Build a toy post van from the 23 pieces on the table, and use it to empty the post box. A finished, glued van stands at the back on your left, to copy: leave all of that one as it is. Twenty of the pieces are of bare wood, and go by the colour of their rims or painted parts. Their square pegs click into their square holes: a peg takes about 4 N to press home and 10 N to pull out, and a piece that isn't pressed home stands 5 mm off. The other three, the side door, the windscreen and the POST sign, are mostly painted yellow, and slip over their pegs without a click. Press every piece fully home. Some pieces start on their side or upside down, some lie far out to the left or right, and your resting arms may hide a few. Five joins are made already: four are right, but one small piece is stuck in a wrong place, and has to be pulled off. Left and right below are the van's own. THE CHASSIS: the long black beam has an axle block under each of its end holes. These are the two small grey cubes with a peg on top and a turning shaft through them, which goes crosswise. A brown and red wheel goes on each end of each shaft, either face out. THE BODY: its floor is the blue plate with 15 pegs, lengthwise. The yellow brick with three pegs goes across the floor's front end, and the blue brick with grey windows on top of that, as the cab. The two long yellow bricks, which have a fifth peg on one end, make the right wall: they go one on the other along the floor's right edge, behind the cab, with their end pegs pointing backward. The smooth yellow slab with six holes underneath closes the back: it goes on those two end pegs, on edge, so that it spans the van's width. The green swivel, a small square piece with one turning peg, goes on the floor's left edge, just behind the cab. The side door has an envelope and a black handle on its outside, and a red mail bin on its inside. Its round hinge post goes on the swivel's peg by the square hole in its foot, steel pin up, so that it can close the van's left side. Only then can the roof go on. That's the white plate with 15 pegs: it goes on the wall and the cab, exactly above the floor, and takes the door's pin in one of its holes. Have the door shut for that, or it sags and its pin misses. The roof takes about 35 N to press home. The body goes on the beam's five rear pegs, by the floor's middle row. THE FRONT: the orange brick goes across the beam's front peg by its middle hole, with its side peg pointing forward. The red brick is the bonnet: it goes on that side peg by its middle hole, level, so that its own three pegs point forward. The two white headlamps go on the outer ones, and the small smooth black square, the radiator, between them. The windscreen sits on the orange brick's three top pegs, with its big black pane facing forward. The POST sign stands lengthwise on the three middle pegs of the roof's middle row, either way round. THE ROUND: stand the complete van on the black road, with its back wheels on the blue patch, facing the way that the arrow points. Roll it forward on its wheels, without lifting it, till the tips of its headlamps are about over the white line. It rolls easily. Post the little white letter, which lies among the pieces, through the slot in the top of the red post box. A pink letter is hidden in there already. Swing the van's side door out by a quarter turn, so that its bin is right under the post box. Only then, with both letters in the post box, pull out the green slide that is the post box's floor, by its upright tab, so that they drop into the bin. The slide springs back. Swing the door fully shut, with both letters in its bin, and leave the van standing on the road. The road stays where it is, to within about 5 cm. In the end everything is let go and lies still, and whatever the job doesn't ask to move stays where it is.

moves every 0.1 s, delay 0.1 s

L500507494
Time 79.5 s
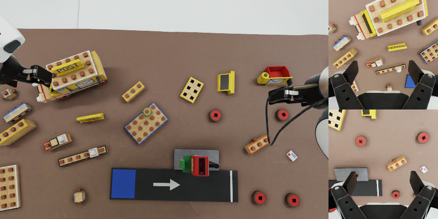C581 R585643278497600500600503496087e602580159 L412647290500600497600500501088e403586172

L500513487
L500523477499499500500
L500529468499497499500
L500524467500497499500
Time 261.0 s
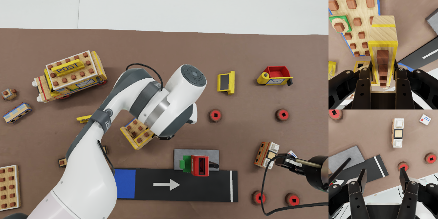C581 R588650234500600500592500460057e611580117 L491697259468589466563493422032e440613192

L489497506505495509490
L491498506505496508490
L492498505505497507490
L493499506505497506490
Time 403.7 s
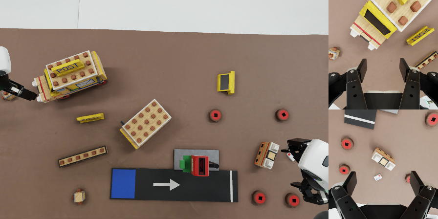C581 R588650234500600500480500598087e589582114 L391672289508600494588490454061e399587175

L449520512503519504500
L450523512503519504500
L451524513503518505500
L452526513503517505500
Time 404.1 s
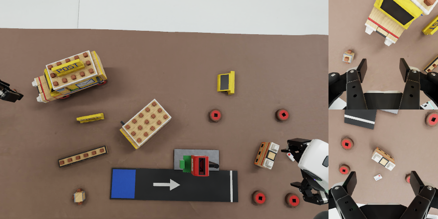C581 R588650234500600500480500598087e589582114 L376678292506600496578493438061e396589178

L453528512502517505500
L454529512502517504500
L455531512502516504500
L455532512502515504500
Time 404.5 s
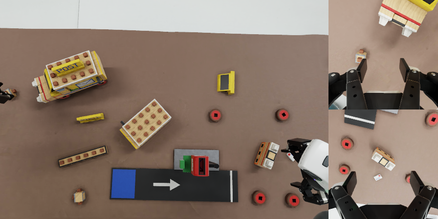C581 R588650234500600500480500598087e589582114 L365685293504600498570496429061e393591182

L457532513502514504500
L468522511501510504500
L473521511501508503500
L476519511501507503500
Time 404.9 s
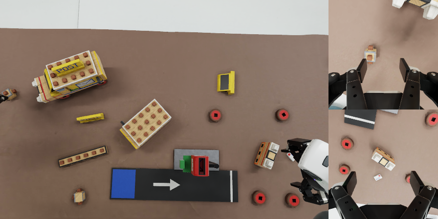C581 R588650234500600500480500598087e589582114 L355694294503600499563498422061e390594186

L477520511501507503500
L477519511500506503500
L480516510500505502500
L484514510500504502500
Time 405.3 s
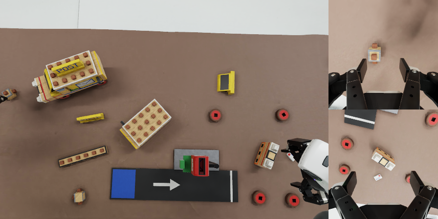C581 R588650234500600500480500598087e589582114 L350700295502600499560498420061e388597188

L487512509501504502500
L489512509501504502500
L491511508501503502500
L491511507501503502500
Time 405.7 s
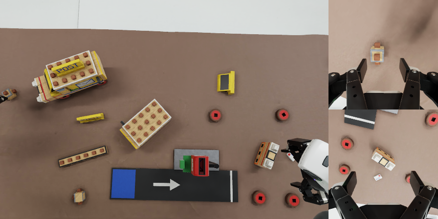C581 R588650234500600500480500598087e589582114 L348703296501600499559499419061e387598190

L491512507501503502500
L491510506500503501500
L492508505500503501500
L492505505501503501500
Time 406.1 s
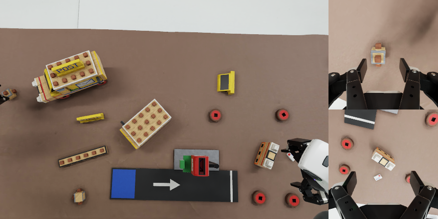C581 R588650234500600500480500598087e589582114 L348706296501600499559498419061e387599191

L493503506501503501500
L493502506501503501500
L494502506501503501500
L495502506
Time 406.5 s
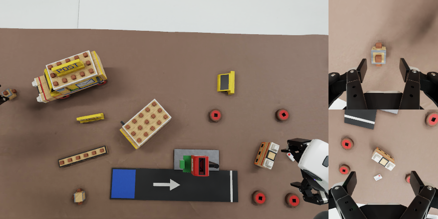C581 R588650234500600500480500598087e589582114 L347706296501600499559499419061e387600191

L496502505
L498501504
L499500502
hold
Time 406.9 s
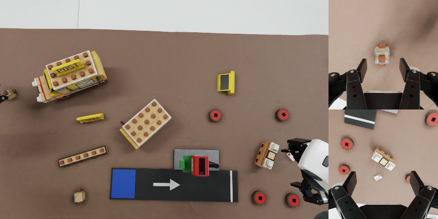C581 R588650234500600500480500598087e589582114 L346707298501600500557500418061e386600192

hold
hold
hold
hold
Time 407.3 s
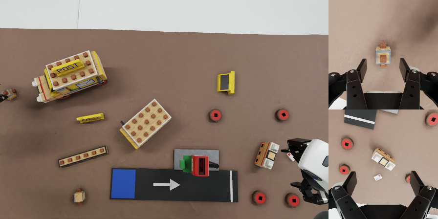C581 R588650234500600500480500598087e589582114 L346707298500600500557500418061e386601192

hold
L501500498
L501500498
L501500498
L501500498
L501500498
L501500498
L501500498
L501500498
L501500498
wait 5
L501507500
L501513499
L500517500
L499518502
L498518504
L498517505
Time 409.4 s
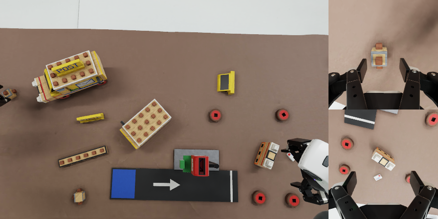C581 R588650234500600500480500598087e589582114 L347710296500600499557499418061e386601192

L498517506500501501500
L498513507
L497513507
L497513508
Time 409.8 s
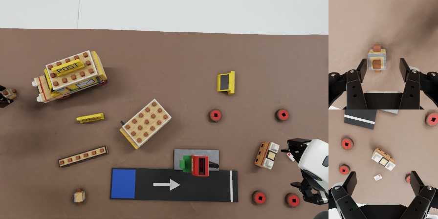C581 R588650234500600500480500598087e589582114 L347713296500600498557498418061e386602193

L496514508
L496512508
L496510508
L497507507
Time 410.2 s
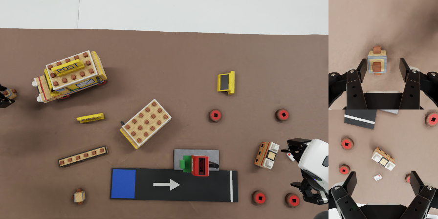C581 R588650234500600500480500598087e589582114 L347716296500600498557498418061e386602194

L497505507
L497505507
L497505507
L497505507
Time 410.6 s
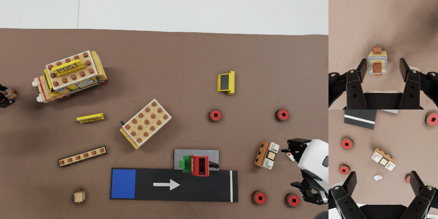C581 R588650234500600500480500598087e589582114 L347716296500600499557499418061e386603194

L498504506
L498502505
L498500504
L499499502
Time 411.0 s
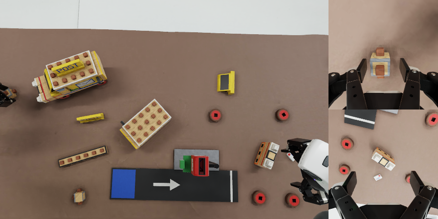C581 R588650234500600500480500598087e589582114 L346717297500600499557499418061e385604195

hold
hold
hold
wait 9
L500499499500500500460
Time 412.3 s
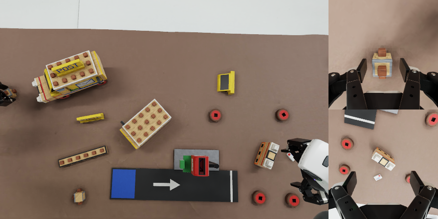C581 R588650234500600500480500598087e589582114 L346717298500600499557499418061e385604195

L500499499500500500460
L500499499500500500460
L500499499500500500460
L500499500500500500468
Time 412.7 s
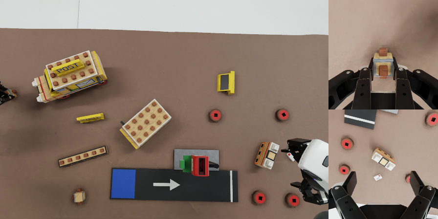C581 R588650234500600500480500598087e589582114 L346717298500600499557499418032e385604195

L500499500500500500468
L500499500500500500468
hold
hold
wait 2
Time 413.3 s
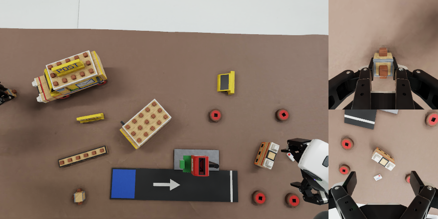C581 R588650234500600500480500598087e589582114 L346717298499600499557499418032e385604195

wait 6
L501490499
L501480499
L508463495
L515450491
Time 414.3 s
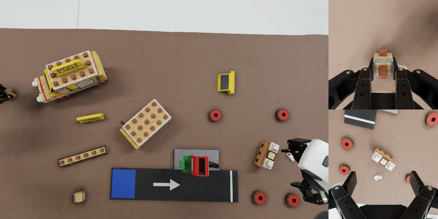C581 R588650234500600500480500598087e589582114 L346713298500600499557499418032e386602194

L526441484500498500490
L535437478500497501490
L544442471500495501490
L550448465500494502490
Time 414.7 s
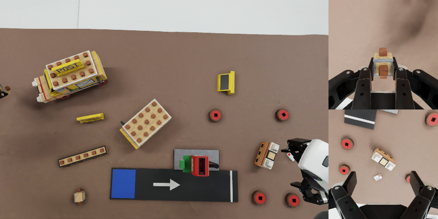C581 R588650234500600500480500598087e589582114 L353697296501600499556499417032e389596188

L549463464500494502490
L545474465500494502490
L542483467500494501490
L529492474500495501490
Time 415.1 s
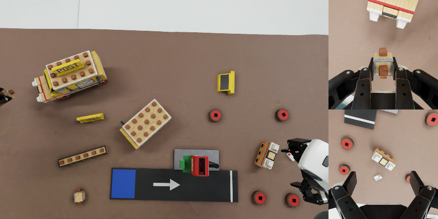C581 R588650234500600500480500598087e589582114 L368684289500600499559499419032e394588176

L530495475500496501490
L533496475500495502490
L539496473500495502490
L532496478501496502490
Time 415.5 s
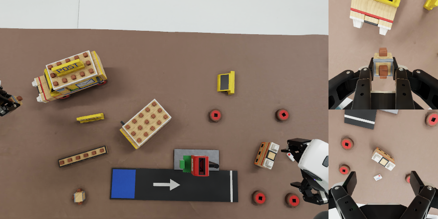C581 R588650234500600500480500598087e589582114 L377682283501600498561498421032e397585170

L533497477501496502490
L534499476501495502490
L538501474501495502490
L530501479502496502490
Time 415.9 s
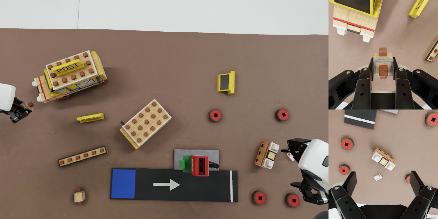C581 R588650234500600500480500598087e589582114 L390681276501600496563496423032e399582163

L531504479503496503490
L532506479503495503490
L537509476503495503490
L530508481503496502490
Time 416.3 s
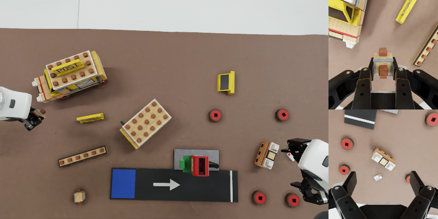C581 R588650234500600500480500598087e589582114 L400682270501600496565496424032e401581158

L529511481503496502490
L529515481504495502490
L534519480504495502490
L527515483504496502490
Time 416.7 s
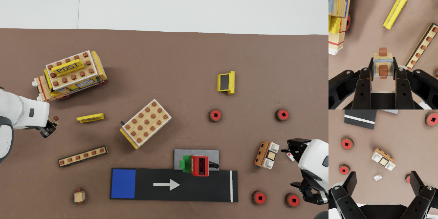C581 R588650234500600500480500598087e589582114 L409686265501600496567496425032e402580155

L526519483503496502490
L525523484503495502490
L527528483503495502490
L522523487504496501490
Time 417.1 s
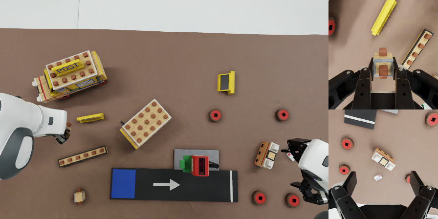C581 R588650234500600500480500598087e589582114 L416692261500600496568497427032e403580154

L521526488504496501490
L521530489503496501490
L523534489503496501490
L521536491503496501490
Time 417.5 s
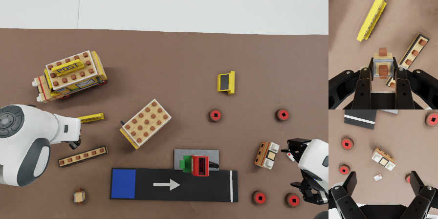C581 R588650234500600500480500598087e589582114 L423699257500600497569498428032e404580154

L518535495502497501490
L513532498502497501490
L508522501502497501490
L505519503502497501490
